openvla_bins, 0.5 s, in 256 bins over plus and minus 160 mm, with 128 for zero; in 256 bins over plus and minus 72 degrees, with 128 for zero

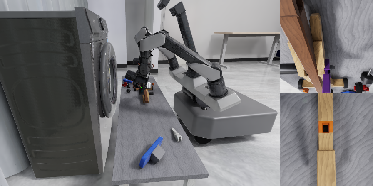R 45 -143 1512, 3 92 38, 61 -32 72, 39. L 14 -34 1082, 2 27 96, -100 -1 2, 27. Camera 770, -1 -93 -37

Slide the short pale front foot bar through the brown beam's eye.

129 138 132 128 128 128 109 128 128 128 128 128 128 80
